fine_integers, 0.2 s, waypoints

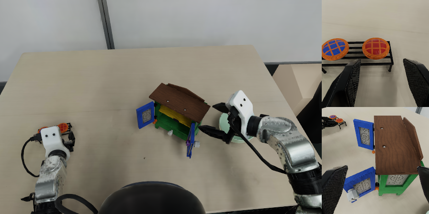R 351 -145 213, 54 74 -40, 81 -59 0, 81. L 401 309 51, 91 23 -35, 25 -97 2, 50. Camera 19 2 671, 63 -3 -78, -2 -100 2
35109,-14541,21316,-20338,-10278,-13275,8117,40056,30879,5063,-24553,-3212,-17155,5026

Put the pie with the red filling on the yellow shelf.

35109,-14541,21315,-20332,-10301,-13276,8196,39883,31559,5243,-24425,-3231,-17093,5072
